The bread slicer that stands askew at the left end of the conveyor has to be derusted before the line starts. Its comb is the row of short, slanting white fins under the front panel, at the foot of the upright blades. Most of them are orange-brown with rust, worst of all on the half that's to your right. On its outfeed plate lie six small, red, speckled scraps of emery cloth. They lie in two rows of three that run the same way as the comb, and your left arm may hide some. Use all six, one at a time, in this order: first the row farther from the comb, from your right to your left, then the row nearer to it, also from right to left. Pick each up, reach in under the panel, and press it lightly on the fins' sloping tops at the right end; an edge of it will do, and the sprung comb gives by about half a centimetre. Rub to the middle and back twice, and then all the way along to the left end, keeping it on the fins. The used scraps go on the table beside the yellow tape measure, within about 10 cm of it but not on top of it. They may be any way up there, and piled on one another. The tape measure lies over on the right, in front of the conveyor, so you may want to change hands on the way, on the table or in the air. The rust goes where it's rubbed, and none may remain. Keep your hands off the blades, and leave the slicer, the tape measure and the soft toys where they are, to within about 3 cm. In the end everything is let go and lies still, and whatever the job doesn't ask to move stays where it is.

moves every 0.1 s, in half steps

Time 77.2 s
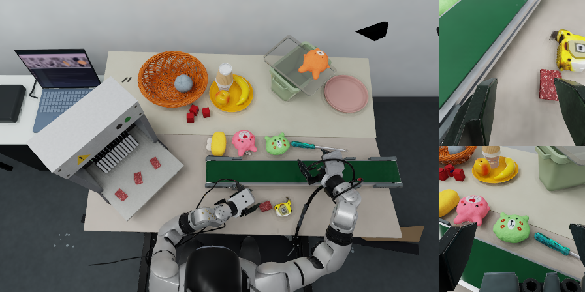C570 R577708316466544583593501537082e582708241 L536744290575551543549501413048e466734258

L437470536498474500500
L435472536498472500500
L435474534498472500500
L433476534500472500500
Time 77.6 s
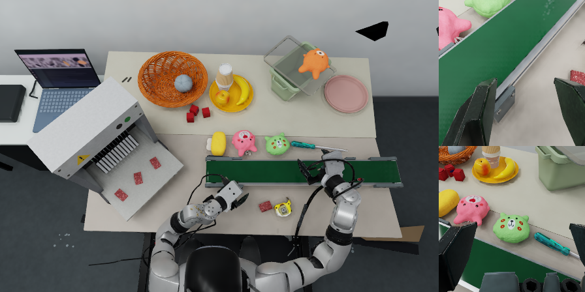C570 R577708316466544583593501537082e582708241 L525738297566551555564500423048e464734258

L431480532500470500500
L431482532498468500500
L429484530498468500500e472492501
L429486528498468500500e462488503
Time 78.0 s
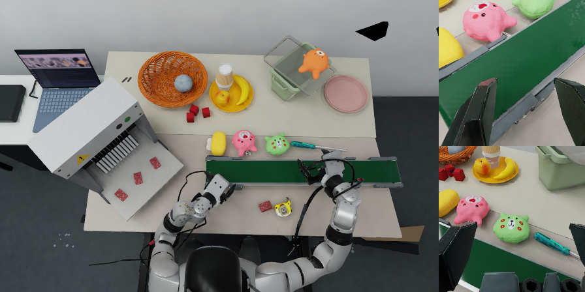C570 R577708316466544583593501537082e582708241 L512735303553550568578502438048e462735257

L429490524498468500500
L437488522498466496500
L427494524498462498500
L425498522498462500500e466494489
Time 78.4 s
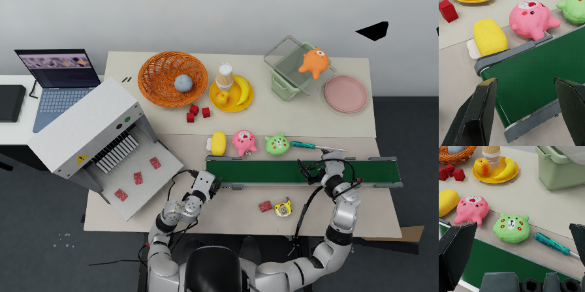C570 R577708316466544583593501537082e582708241 L499733308538550578590501456048e457734256

L423500521498462500500e464492489
L425502518498462498500
L430502516498460496500
L423500521500456500500
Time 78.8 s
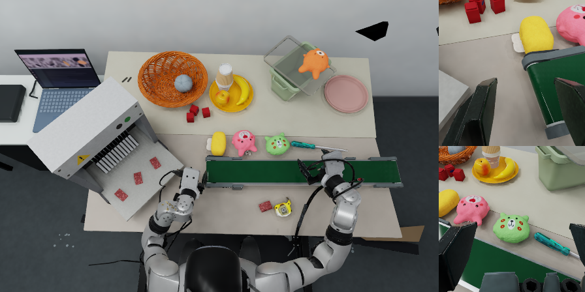C570 R577708316466544583593501537082e582708241 L486732311518550585598500479048e452733254

L423502519498456500500
L419504519498456500500
L417506517498454500500
L417506517498454502500
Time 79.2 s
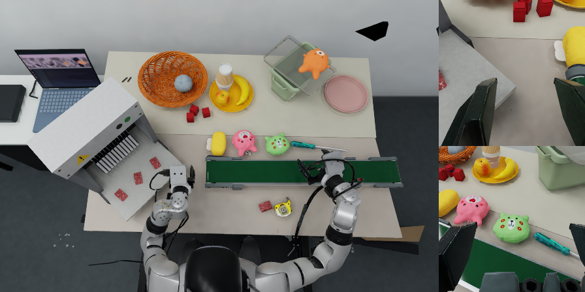C570 R577708316466544583593501537082e582708241 L473732314496550587600499505048e451734253

L418506515498452502500
L422506513498454502500
L448504508498468500500e492494500
L454504506498472500500
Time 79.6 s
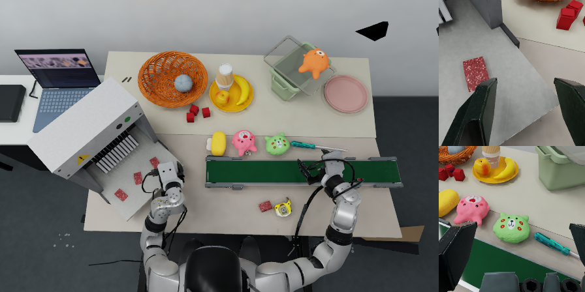C570 R577708316466544583593501537082e582708241 L461732316476550583596499528048e451734253

L456502505498474502500
L456504505498474502500
L468502503500480502500
L472502503500484502500
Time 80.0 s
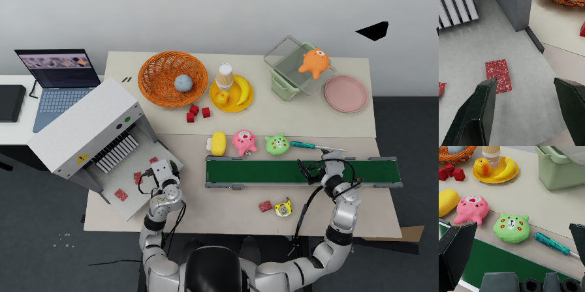C570 R577708316466544583593501537082e582708241 L456733317465551579592499540048e451733253

L474500503500484502500
L472500503498484502500
L474500503498486502500
L478502503498488502500
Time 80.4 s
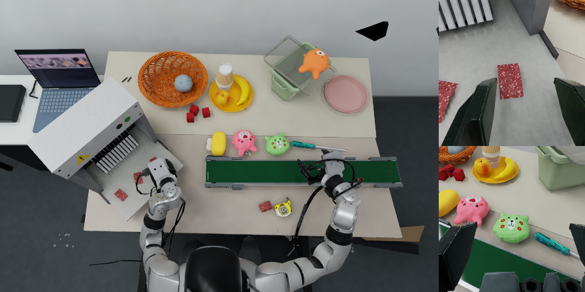C570 R577708316466544583593501537082e582708241 L452733317460551576588500547048e451733254

L478502503500486502500
L478500503500486502500e514504504
L484498503500490502500e516506503
L488498500500494504500
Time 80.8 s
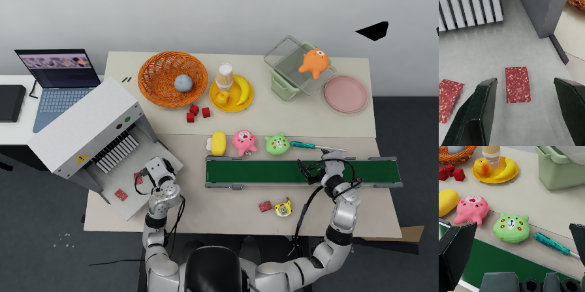C570 R577708316466544583593501537082e582708241 L450733317455551573585499553048e453733254

L492498500
hold
hold
hold
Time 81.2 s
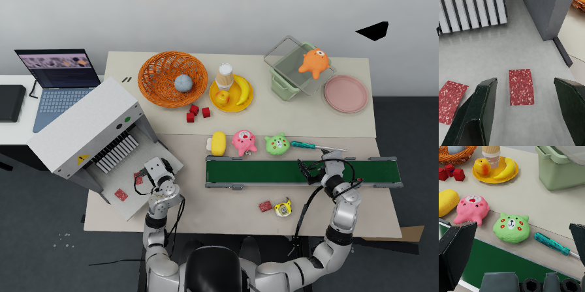C570 R577708316466544583593501537082e582708241 L449733317454551573584499554048e453733254

hold
hold
hold
hold
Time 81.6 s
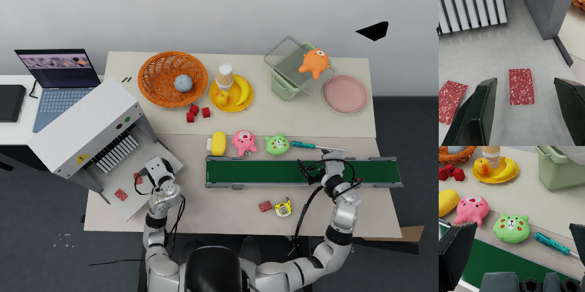C570 R577708316466544583593501537082e582708241 L449733317454551573584500554048e453734254

hold
L494512506500498500500
L490524510500494500500
L486534514498492500500
L486536514498490500500
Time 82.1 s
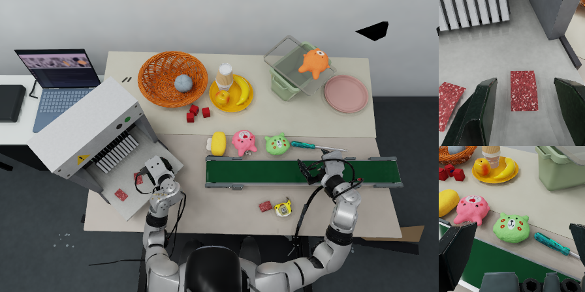C570 R577708316466544583593501537082e582708241 L447736319451550571583501556048e453734254

L490536510498494500500
L494534504e516516487
L496530502e516516487
L496524500
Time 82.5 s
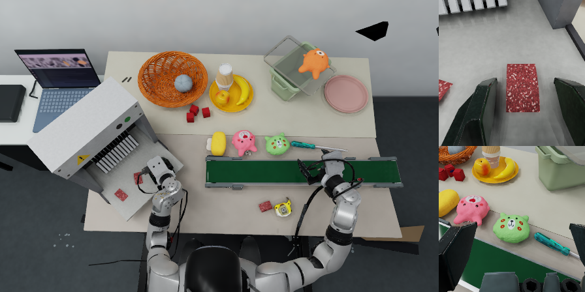C570 R577708316466544583593501537082e582708241 L447741321450551570582501557048e455736253

L494514498500498502460
L498512496500498500460
L498510494498500500467
L500512494496500498475
